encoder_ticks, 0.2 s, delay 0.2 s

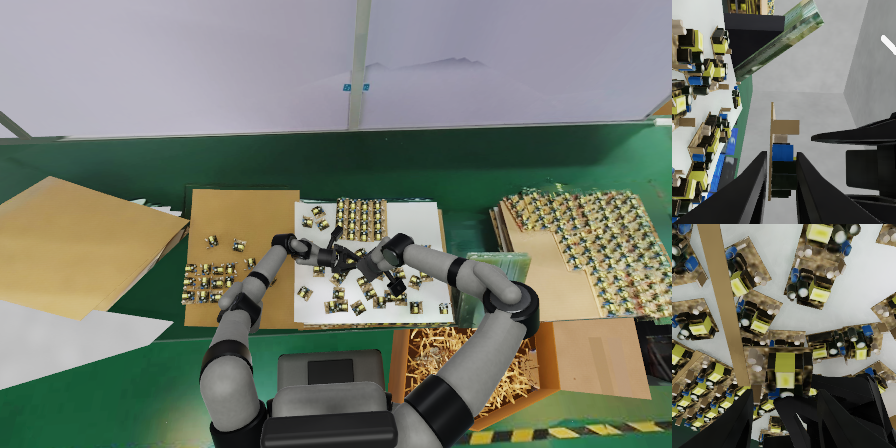R joints -82 45 -97 -101 -85 -41 -14, 382 -130 122, 20 12 -97, -61 79 -3, 34. L joints -32 7 -43 -50 67 63 -62, 402 -110 90, -20 -98 2, 2 2 100, 16. Camera 63 -5 1163, 40 -3 -91, -4 -100 1
1118,2564,941,904,1086,1582,1887,34,1682,2124,1563,1483,2807,2761,1341,16

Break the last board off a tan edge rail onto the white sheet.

1154,2540,940,934,1070,1593,1887,36,1682,2124,1563,1483,2807,2761,1341,0
